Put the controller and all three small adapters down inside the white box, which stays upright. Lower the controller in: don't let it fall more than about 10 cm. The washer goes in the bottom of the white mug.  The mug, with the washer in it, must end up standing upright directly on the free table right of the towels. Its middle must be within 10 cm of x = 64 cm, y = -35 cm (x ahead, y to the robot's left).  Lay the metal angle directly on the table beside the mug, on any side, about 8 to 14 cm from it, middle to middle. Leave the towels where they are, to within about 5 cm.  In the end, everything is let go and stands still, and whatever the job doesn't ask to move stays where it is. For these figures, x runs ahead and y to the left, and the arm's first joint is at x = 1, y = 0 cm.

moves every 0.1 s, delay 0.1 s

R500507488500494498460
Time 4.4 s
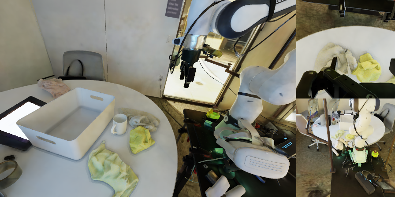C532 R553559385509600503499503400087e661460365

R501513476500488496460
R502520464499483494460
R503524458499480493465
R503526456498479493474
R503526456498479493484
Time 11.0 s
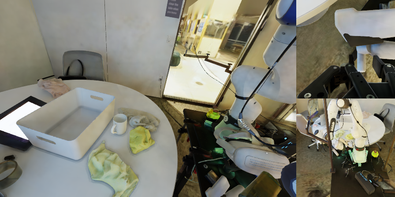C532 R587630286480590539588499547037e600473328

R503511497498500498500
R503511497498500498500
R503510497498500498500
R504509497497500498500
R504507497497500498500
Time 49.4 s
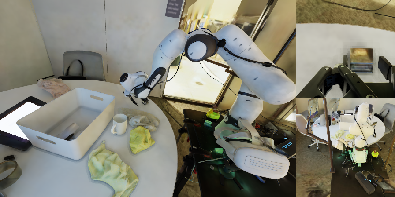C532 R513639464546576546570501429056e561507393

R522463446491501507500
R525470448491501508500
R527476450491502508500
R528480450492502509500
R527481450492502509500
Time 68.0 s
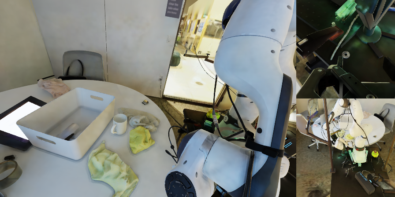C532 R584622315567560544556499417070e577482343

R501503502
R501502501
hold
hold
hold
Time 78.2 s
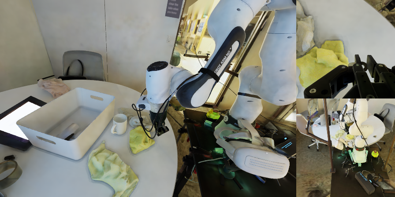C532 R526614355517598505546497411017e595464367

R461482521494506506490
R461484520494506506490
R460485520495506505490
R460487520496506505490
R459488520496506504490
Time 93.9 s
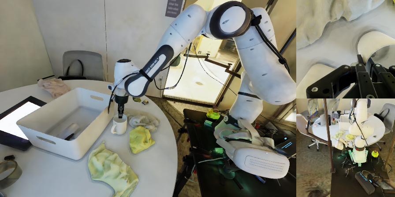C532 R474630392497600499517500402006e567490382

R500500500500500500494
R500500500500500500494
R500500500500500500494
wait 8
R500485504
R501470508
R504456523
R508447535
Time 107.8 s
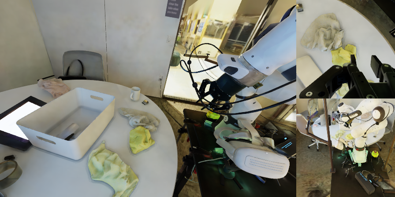C532 R567565350477591533556540428032e673473400

R542490466497489495500
R544491468498489495500
R545492470498489494500
R546493472499490493500
R548494474499490492500
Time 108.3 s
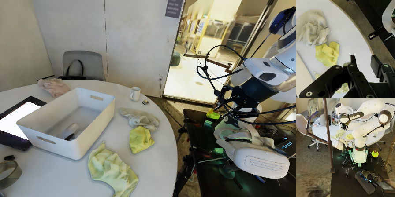C532 R581563339478593529567536435032e672478410

R550494476500490491500
R550493477500490490500
R552493480501491489500
R553493483502491488500
R554493485503492488500
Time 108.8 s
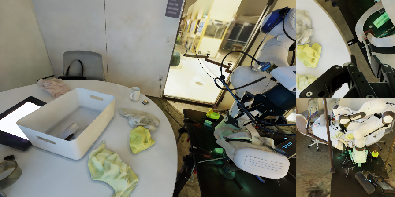C532 R598565332485595528578529444032e666479416

R554495486503492487500
R555496487503492486500
R555498487503492486500
R555500487504491486500
R555501488504491486500
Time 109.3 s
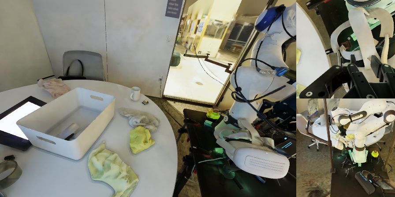C532 R616567329495595530586519452032e659478419

R555502488504491486500
R555505488503491486500
R555507488503490486500
R554509487502490487500
R551514485501489488500
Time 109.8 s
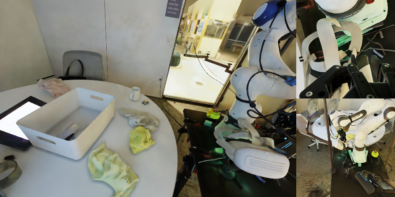C532 R634571327506594534592508462032e651473417

R549519484500489489500
R548523485499489489500e488478471
R545529487499489490500e490478467
R542533489499489491500
R540535490499490491500
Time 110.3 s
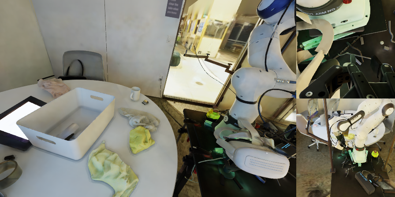C532 R649580324511593534597498474032e646467409

R537538493501490492500
R534541496502491493500
R530540498503492494500
R523542503505494496500
R518543507507495498500
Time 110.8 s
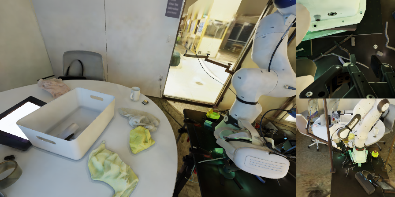C532 R657595324511592537599494485032e643460393

R512545510508497499500
R509545512508498500500
R506542511508499500500
R504536509508500501500
R504525504506500501500
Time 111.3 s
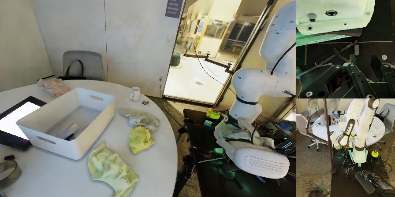C532 R657610330508589546599497488032e642455371

R504521501504501501500
R506517497
R506515495
R506514495
R505512495501501501500
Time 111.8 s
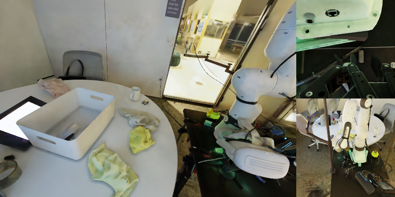C532 R657617333508587549599498488032e640456357

R505511495
R505511494
R506510494
R506509493
R506506492
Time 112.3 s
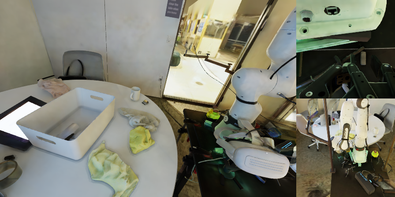C532 R657621334507586550599499488032e639457351

R505503491
R505502491
R505501491
R504501492
R503500495
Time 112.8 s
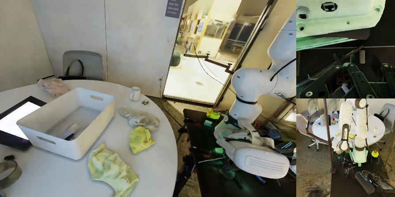C532 R658622333507587549599499488032e639458348

R501500498
hold
hold
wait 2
R501506503
R504512505501500501500
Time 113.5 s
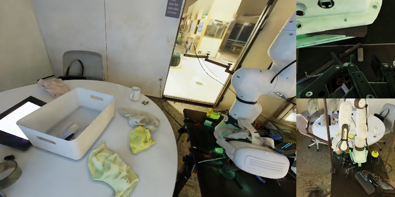C532 R658622332507587549599499487032e638458346

R505518507
R506521508
R506517507
R505515506
R504513504
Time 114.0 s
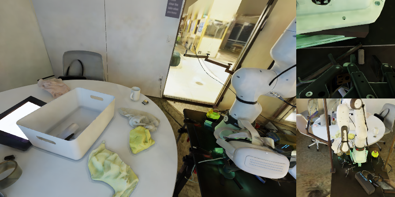C532 R660628334507586550599500487032e637461338

R502512502
R501511502
R500511502
R500511502
R500509502
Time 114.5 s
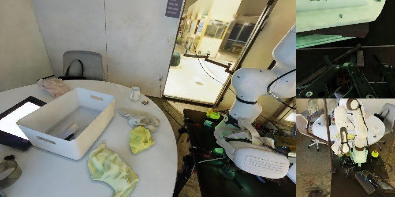C532 R660631335507586550599499487032e636463332

R500508502
R499507502500501500500
R499505501
R498504501
R498502501
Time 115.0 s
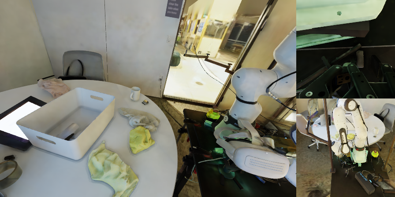C532 R661633336508586550599499486032e635465329

R498502500
R497501500
R497501500
R498501500
hold
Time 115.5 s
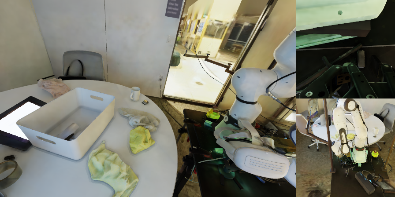C532 R660633335508586550599499486032e636465328

hold
hold
hold
hold
hold
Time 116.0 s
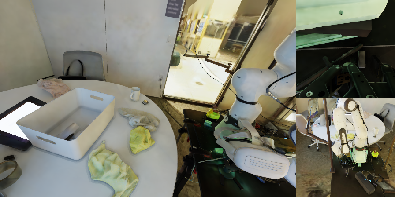C532 R660633336507586550599499486032e636466328

R500500500500500500469
R500500500500500500469
R501500500500500500472
R501500500500500500482
R501500500500500500490
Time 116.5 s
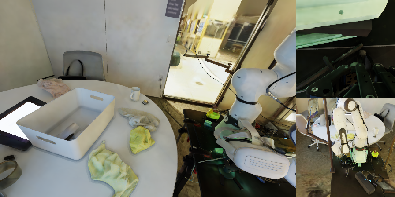C532 R660633335507586550599499486010e636465328

R500500500500500500490
R500500501500500500490
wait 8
R500492498
R500485496
R500476494499500499490
R499468492
R498462490498500499490
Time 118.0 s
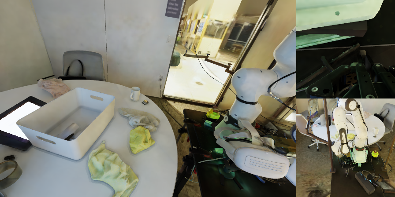C532 R662631334509586550599498485010e637463333

R496459490498501499490
R495456490497501499490
R494455491496501499490
R494452491495502499490
R494449491494503499490
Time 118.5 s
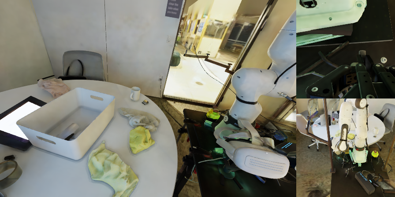C532 R664618329514587547598494482010e640457354

R495442489493503498490
R497435488492504498490
R494431486491503497490
R492429485491502497490
R485429484492498498490e515526589
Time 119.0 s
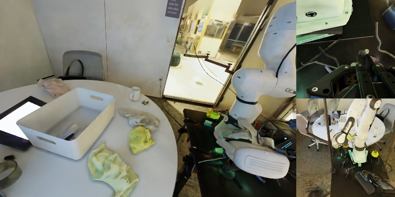C532 R665597323521589540597488477010e644457383

R479431484493495500490e516525569
R467435485495490503490
R457439485498488505490
R445444487500486507490
R437448488502486508490
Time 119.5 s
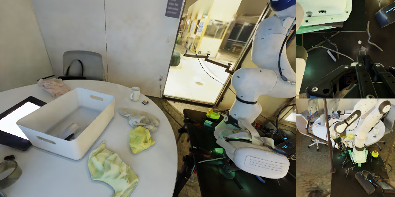C532 R658575316517592535598485489010e646463401

R436458492504490509490
R438467497504494509490
R440473500504497509490
R440478504504499509490
R440481506504501509490
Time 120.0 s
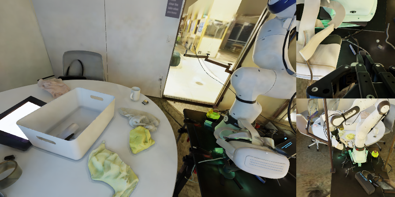C532 R639564313507593536600493498010e648463401

R440482508504502509490
R439484509504504510490
R439485510504505510490e516500490
R439486511504505510490e515499488
R439487513504506510490
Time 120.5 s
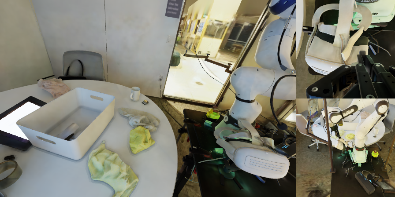C532 R620561314501593537600501493010e651463399

R439488513503507509490
R439489513503508509490
R439491513502508509490
R438494512502507509490
R438495513502507509490
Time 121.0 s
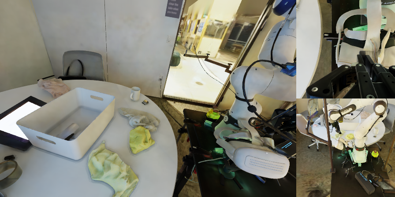C532 R602559318497593537598509484010e653462396

R439496514502506508490
R439496516502506508490
R439497517502506508490
R439497519502506507490
R440498520502505506490
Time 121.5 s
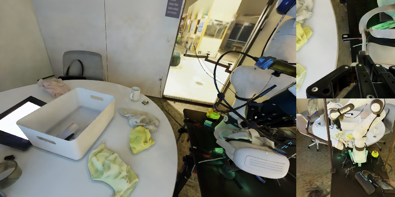C532 R584560322494593537596516476010e653461391

R440498521502505506490
R441498522502504506490
R441499524502504505490
R442499525502504505490
R442500526502504505490
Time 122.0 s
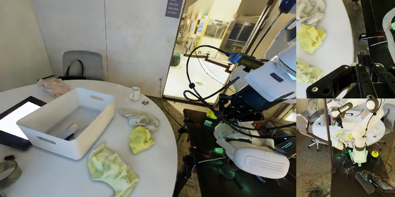C532 R567561328493593536593519469010e650459386

R442500527502503504490
R442501528503503504490
R442501529503503504490e481493474
R443502530503503503490
R443502530503502503490
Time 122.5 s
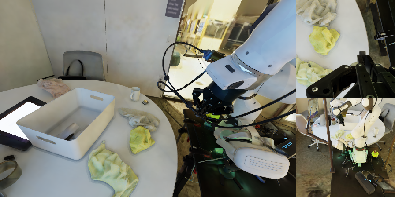C532 R550563335492594534591521464010e645457381

R444503531503502503490
R444503532503502502490
R445503533503502502490
R444504534503501502490
R445504534503501502490
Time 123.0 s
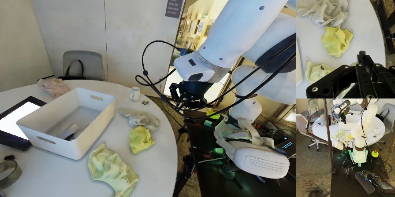C532 R534565344492594533590521461010e636455375

R445505535503501502490
R446505536503501501490
R446506536504501501490
R447506537504500501490
R447507536504500501490
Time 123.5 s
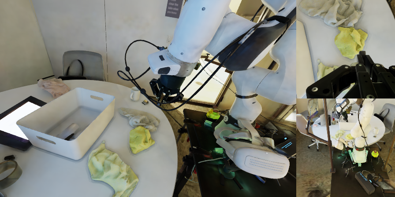C532 R518568353492595532588521458010e625455370

R447507537503500501490
R447507537503500500490
R448508536
R449510534
R449511532
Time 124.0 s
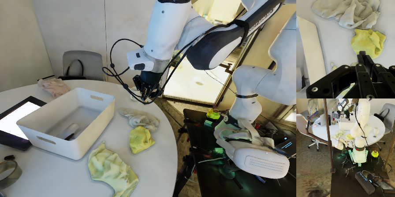C532 R502570363491594532588522459010e613457366

R449512532501500500490
R449513532
R450513533
R450514533500499500490
R450515533
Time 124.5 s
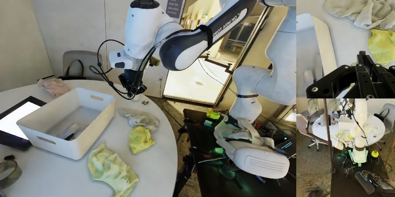C532 R486574372491594532588522458010e600462362

R450515533
R450516532501498500490
R450518532
R450519531501497501490
R450521531501496501490
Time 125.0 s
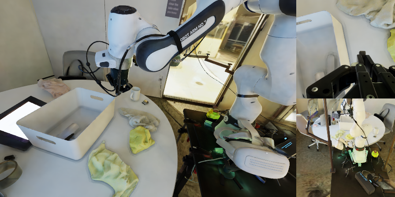C532 R470579380489595531589523460010e587469360

R450522530501495501490
R451523529500495501490
R451526527500494502490
R452528525501493502490
R453530524501492502490
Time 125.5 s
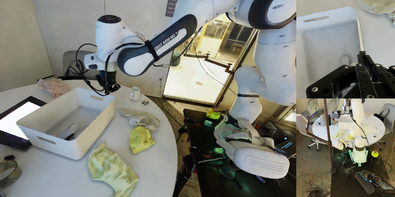C532 R454586388484594530590526466010e575479361

R455533522501491503490e466539517
R456536522501490503490
R458538522501490503490
R461540523502491503490
R463543522502492503490
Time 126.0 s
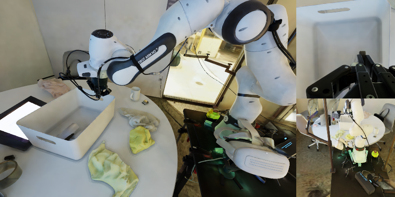C532 R441598393477593529592530477010e565492364

R465544521502492503490
R468547520502493502490
R471548519501494502490
R473549519501495502490
R475550519501495502490
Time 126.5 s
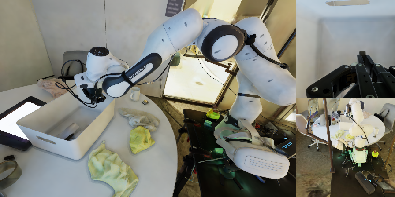C532 R431613397472592528593533485010e557506367

R477552518501496502490
R479552518501496502490
R484539515
R486536515
R488532514
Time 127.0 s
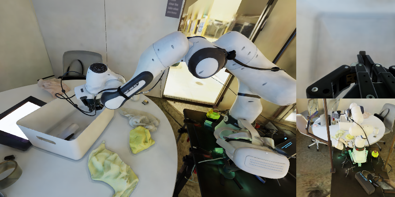C532 R426629399469591529593535489010e553521370

R489531514
R491530514
R493528513
R495524513
R496520513
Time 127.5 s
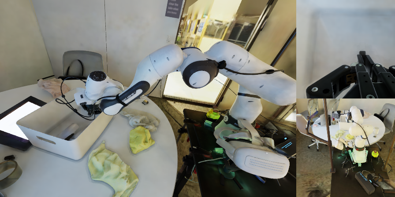C532 R423637400468590529593536490010e551531371

R498518512
R499514512
R500514512
R501514512
R502516512
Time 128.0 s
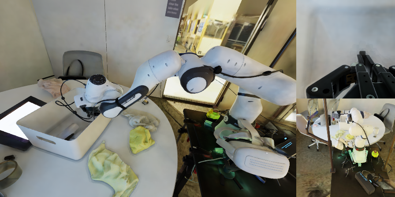C532 R421640401466590529592538491010e551536372

R503514512
R504512511
R504509511499500497490
R505508511499500497490
R505507511498501497490
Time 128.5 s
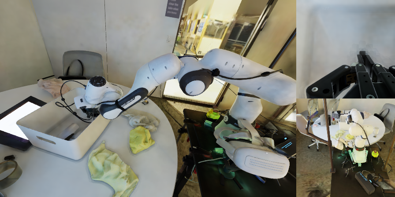C532 R421642401466589529592538491010e551539373

R506507511498501497490
R504506510
R503505507
R501503502
R500501499
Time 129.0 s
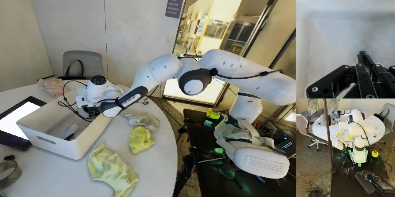C532 R422644404468591527593536490010e551540375

R500500497
R500499498
hold
hold
hold
R501499500501500500523
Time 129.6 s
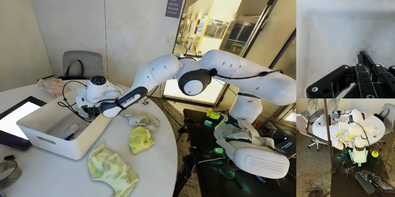C532 R422644403468591527593536490010e551541375

R501500500501500500523
R501500501501500500522
R501499502501500500513
R501499502
R501500502
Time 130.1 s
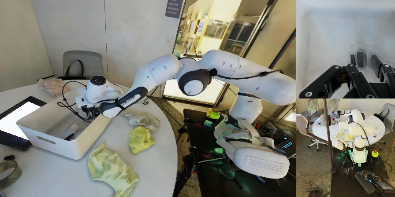C532 R422644403468591527593536490033e551541375

hold
hold
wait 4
R502492499
R503484498
R504473495500502500500
